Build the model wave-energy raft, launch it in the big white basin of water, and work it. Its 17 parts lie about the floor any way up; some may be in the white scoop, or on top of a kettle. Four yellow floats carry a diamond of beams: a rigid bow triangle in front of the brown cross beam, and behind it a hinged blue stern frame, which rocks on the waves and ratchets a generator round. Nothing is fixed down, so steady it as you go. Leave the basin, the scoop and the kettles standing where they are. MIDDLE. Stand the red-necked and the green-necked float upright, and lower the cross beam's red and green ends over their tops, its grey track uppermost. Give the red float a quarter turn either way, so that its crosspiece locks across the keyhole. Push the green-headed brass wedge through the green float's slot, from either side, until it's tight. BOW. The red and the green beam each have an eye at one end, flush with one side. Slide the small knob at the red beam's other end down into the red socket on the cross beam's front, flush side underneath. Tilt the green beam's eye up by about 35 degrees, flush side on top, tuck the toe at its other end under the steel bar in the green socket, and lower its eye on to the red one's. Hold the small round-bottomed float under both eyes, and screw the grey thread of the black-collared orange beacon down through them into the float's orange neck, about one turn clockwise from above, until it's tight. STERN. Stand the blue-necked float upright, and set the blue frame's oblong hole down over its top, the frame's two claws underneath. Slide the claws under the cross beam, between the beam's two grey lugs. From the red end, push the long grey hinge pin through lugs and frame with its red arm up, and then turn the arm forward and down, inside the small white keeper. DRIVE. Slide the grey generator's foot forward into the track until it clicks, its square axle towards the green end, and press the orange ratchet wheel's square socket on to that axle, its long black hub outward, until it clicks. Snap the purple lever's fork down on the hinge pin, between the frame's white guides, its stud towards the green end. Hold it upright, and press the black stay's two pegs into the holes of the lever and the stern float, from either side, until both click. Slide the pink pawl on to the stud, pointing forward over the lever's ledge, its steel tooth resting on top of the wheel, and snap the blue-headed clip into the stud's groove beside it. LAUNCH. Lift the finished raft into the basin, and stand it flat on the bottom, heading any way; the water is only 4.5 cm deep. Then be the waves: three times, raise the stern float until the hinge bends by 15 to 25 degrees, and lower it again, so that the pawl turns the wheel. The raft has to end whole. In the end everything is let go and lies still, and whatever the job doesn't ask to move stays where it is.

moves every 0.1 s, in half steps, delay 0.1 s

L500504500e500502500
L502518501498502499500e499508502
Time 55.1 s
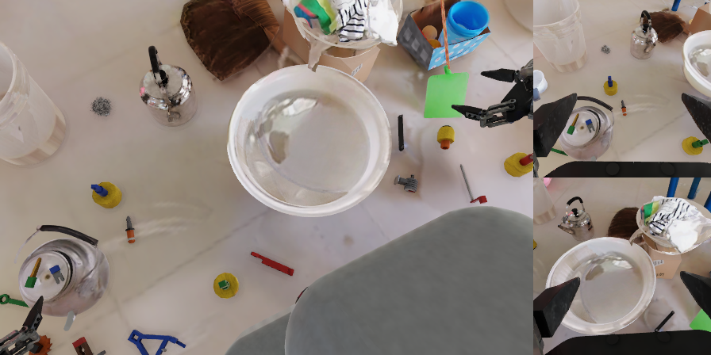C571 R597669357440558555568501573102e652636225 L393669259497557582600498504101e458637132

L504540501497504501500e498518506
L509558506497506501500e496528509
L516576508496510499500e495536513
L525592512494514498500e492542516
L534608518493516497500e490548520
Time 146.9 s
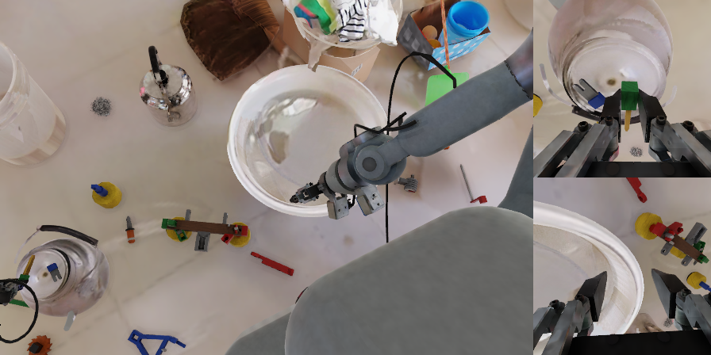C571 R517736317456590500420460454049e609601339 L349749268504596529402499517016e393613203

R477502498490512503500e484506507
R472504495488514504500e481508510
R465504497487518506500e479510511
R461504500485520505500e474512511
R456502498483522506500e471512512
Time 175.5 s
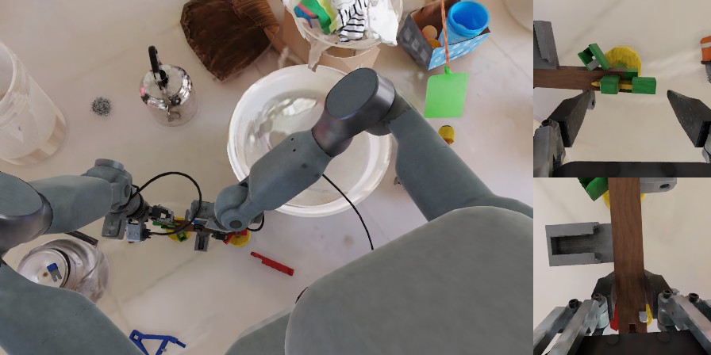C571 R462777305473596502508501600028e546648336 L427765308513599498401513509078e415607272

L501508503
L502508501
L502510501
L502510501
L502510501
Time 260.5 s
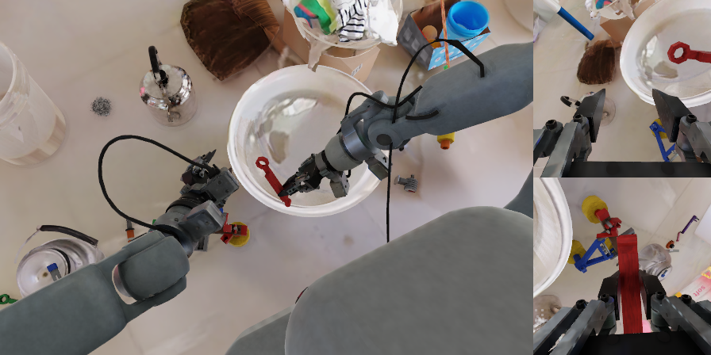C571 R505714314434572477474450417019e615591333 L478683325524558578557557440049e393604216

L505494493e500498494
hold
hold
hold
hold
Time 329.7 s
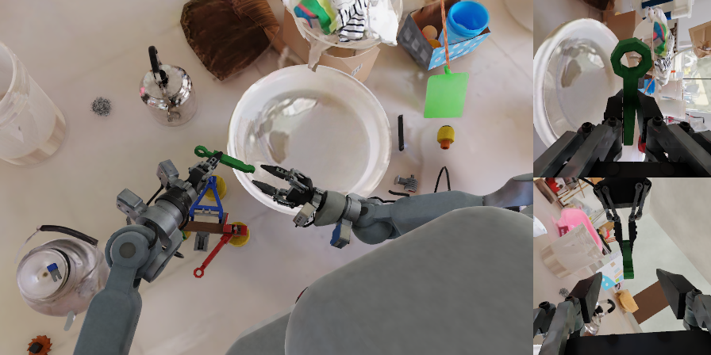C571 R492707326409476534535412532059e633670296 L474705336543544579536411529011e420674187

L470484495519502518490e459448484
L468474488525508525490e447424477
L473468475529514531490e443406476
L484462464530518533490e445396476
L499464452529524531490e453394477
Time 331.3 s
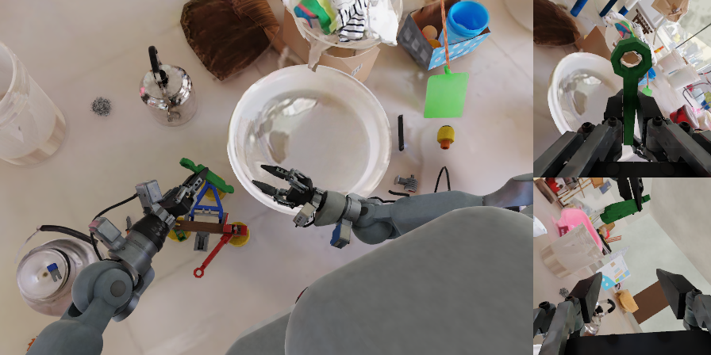C571 R492707326409476534535412532059e633670296 L469690323550527582569430481011e402639180

L493440529531510510490e491498518
L492426531538514513490e489496523
L496416526543518517490e487494527
L500412517548522521490e486490529
L508412501553528525490e486484531
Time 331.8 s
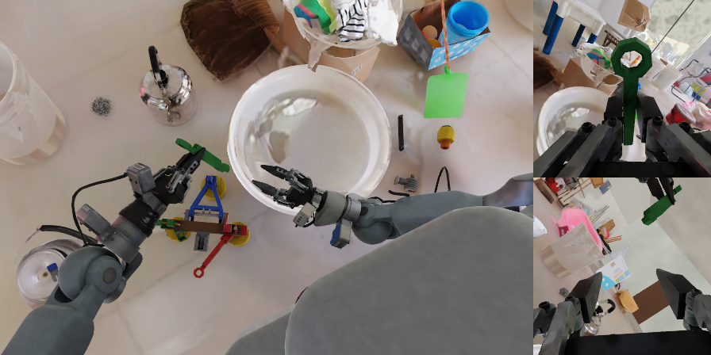C571 R492707326409476534535412532059e633670296 L470670329561505579570451448011e400637185

L512422485552532531490e486480531
L515438472550536537490e486476531
L513456456547540540490e486474529
L507480445543544543490e487472527
L494504438540544546490e488468525
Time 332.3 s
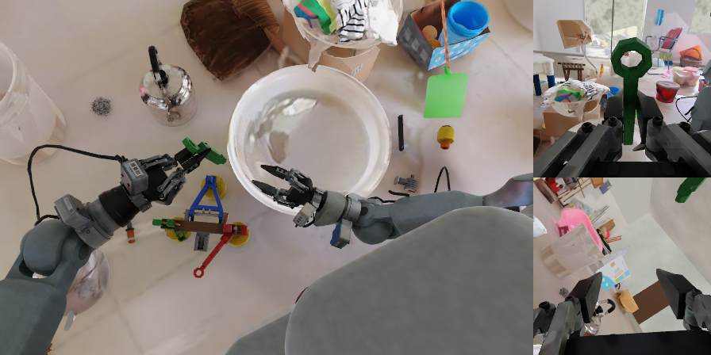C571 R492707326409476534535412532059e633670296 L476657318586499551551504414011e397632192

L482524435535542548490e489468522
L467540436528540550490e491468518
L452546441524538548490e492468514
L441550447519534546490e494470510
L438548456514528540490e497474507
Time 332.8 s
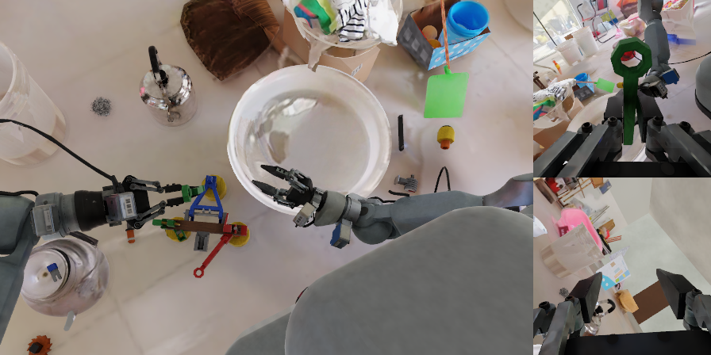C571 R492707326409476534535412532059e633670296 L470666301594527522511537408011e395625196

L441538464508522533490e499480504
L451528477505514526490e499484502
L468514488505508515490e500490500
L486506497502502505490e500496500
L496502500
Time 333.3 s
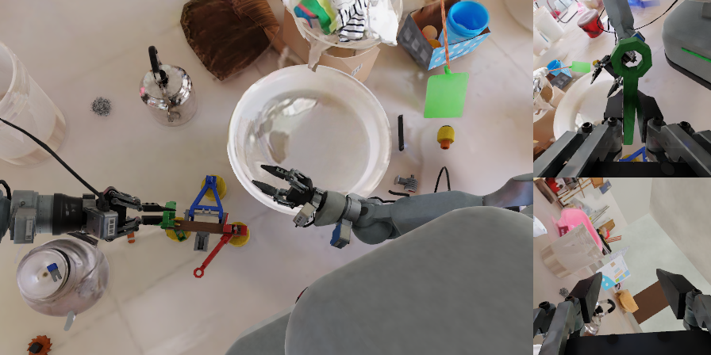C571 R492707326409476534535412532059e633670296 L459674294588547510488543410011e394621197

hold
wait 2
L500506500499502502490e499500504
L501528498498504506490e497502512
L506556496496508511490e497506525
L509582493493510517490e495510535
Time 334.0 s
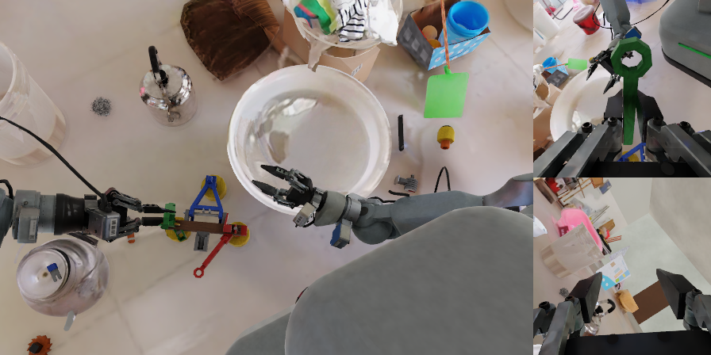C571 R492707326409476534535412532059e633670296 L458680294586551508484541410011e394622200

L511604487491514522490e496512543
L510620480490518526490e495514552
L508630475490522531490e496518559
L503636469492526531490e499520564
L500636466494530532490e502520567
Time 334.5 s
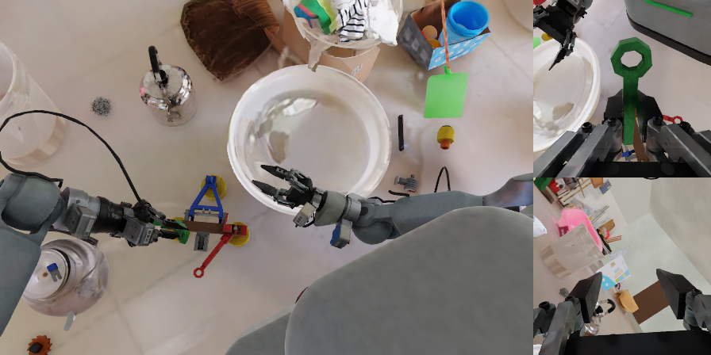C571 R492707326409476534535412532059e633670296 L459712289569572490459528413011e393625212

L495634464496532533490e505520571
L490626466498534533490e507522569
L485618468498536532490e511524566
L485606473502536529490e513522565
L485594479503536525490e513520559
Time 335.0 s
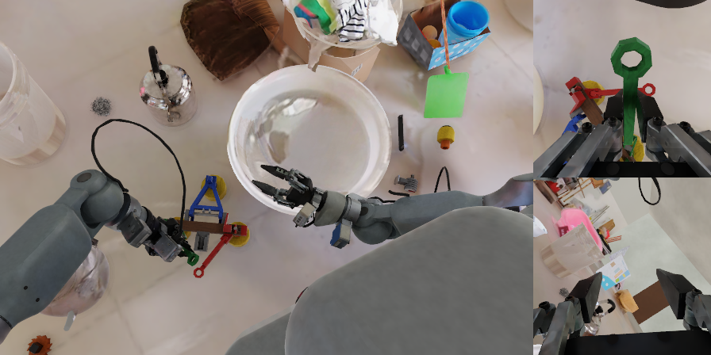C571 R492707326409476534535412532059e633670296 L455741282541587475431512429011e394629227

L486580482503534520490e516520553
L490564487504532517490e515518544
L489552489503526514490e514514536
L496536494503520510490e511510528
L497522497502512505490e506506517
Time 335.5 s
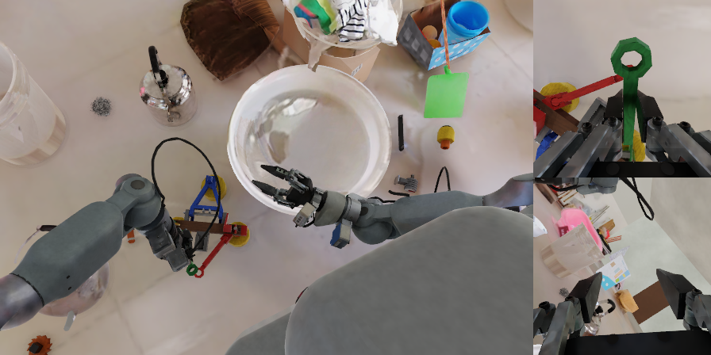C571 R492707326409476534535412532059e633670296 L450759279517594470412501452011e398633239

L501508498e503502508
hold
hold
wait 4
L497508507
L493516517
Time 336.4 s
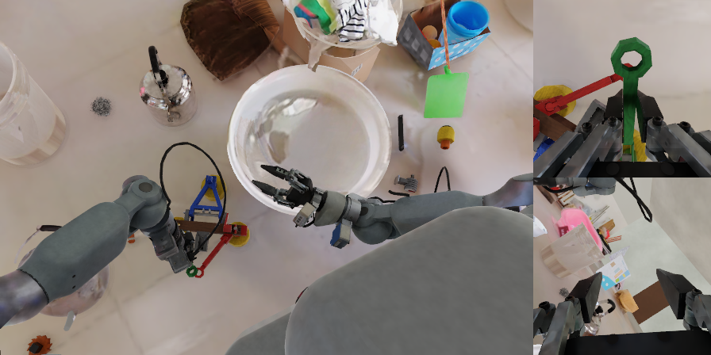C571 R492707326409476534535412532059e633670296 L450760280516594471411500454011e399634241

L488522519501500503490
L486522520
L488520519502498501490
L490518520e507496520
L493512512e505492519
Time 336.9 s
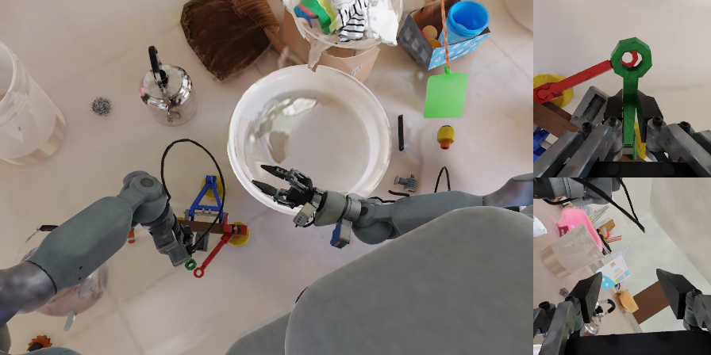C571 R492707326409476534535412532059e633670296 L448765284515595472411500454011e400636243

L497514503512500507490
L499518497523500513490
L508514486520500510490
L509512488518500509490
L506514491518500509490
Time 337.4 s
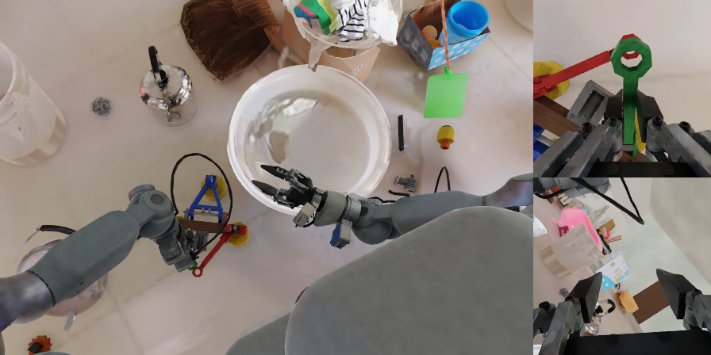C571 R492707326409476534535412532059e633670296 L447769285506599487412499453012e399636240

L506512491516500508490
L506510491515500506490
L505510493513500505490
L503510493510500506490
L502510494510500506490
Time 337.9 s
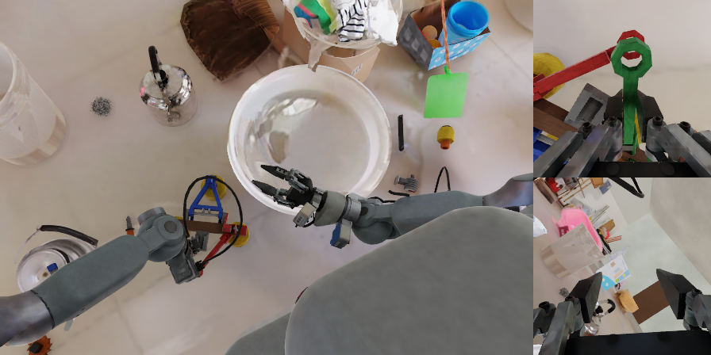C571 R492707326409476534535412532059e633670296 L447772285500600500412500453012e398637235

L502510494510500506490
L502510494511500504490
L502508494509500504490
L502508494509500506490
L501508496510500506490
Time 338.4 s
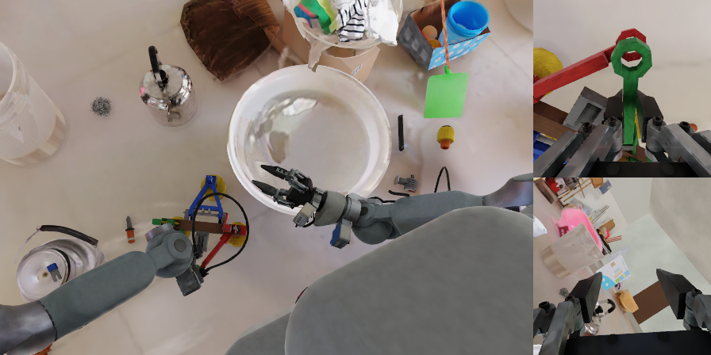C571 R492707326409476534535412532059e633670296 L447774285494599511412500453012e398639233

L502510494510500506490
L502510494510500506490
L502510494510500506490
L502510494511500504490
L502506494
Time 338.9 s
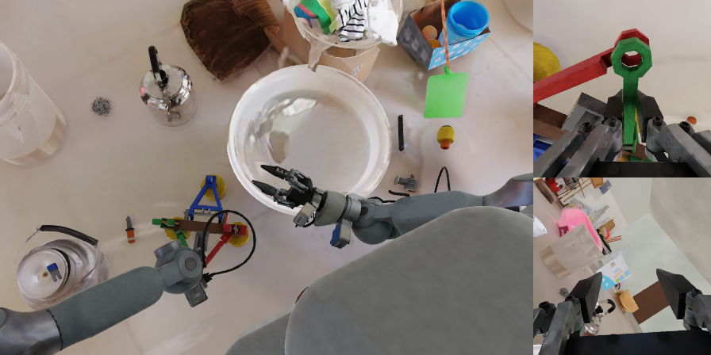C571 R492707326409476534535412532059e633670296 L447776285488597521412499453012e398642232

L502502494
hold
hold
L500500500500500500514
L500500500500500500511
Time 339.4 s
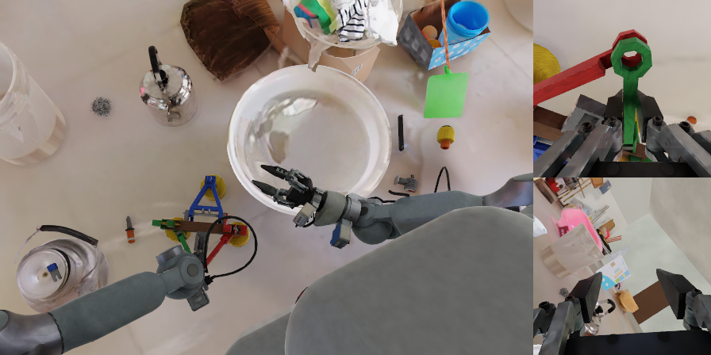C571 R492707326409476534535412532059e633670296 L447777284488597522412500453012e398642231

L500500500500500500508
hold
hold
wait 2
L501488496
L502476494
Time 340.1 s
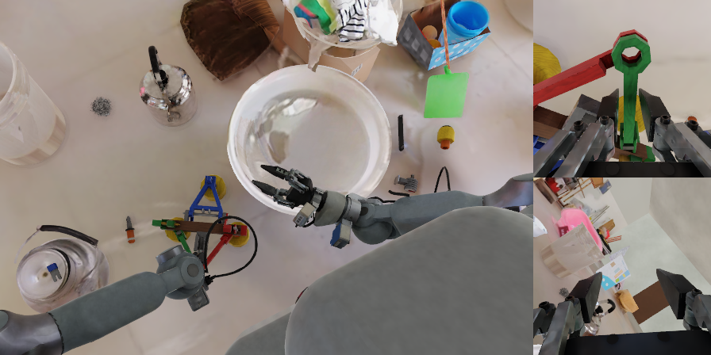C571 R492707326409476534535412532059e633670296 L447776284488597521412500453021e398642231

L504470495
L506470496
L507470494
L503480497
L503484497498502499521
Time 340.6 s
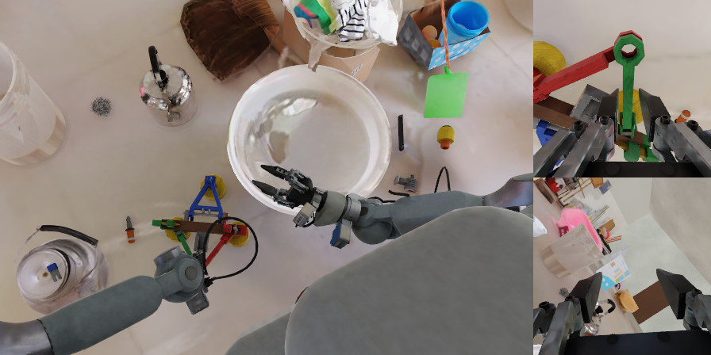C571 R492707326409476534535412532059e633670296 L448769283488597522412500453021e397639228

L501484496497500501521
L503482497500500500532
L505482498500500500522
L501488498500500500513
L502494501
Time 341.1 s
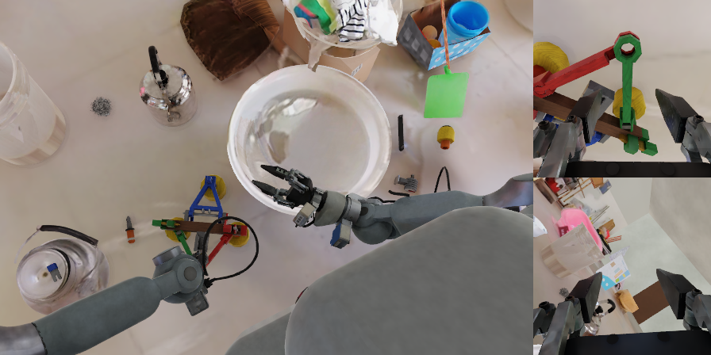C571 R492707326409476534535412532059e633670297 L449766282488597521412499453058e396637227

hold
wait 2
R502512505502498494500e502492507
R517544522510490480500e508472524
R545588554518480460500e519442544
R590624600525478441500e528414556
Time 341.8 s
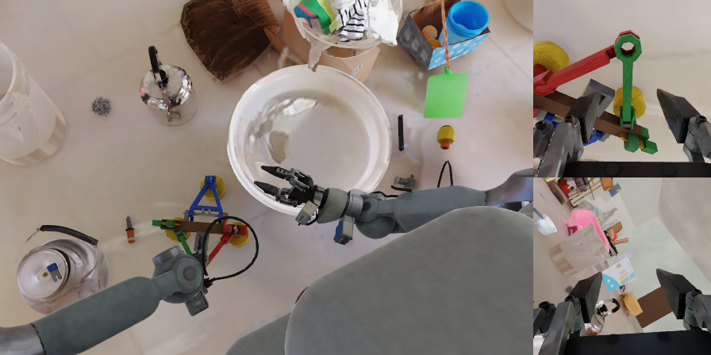C571 R494713328405484528525408531059e634666299 L449766282488597521412499453058e396637227

R644638647529480425500e534392556
R709632689529488415500e539376543
R646570632519496447500e526422521
R682548640517502446500e528422506
R755544656515504429500e536404497
